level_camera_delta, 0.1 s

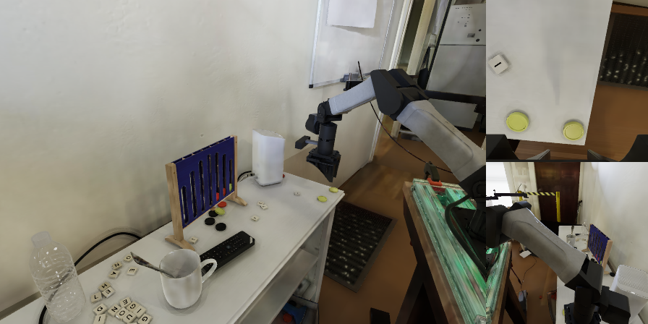R 332 443 849, -2 100 0, 55 1 84, 44. Camera 504, 0 41 91, 100 0 0

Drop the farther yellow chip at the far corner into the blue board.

R506501501500499499499
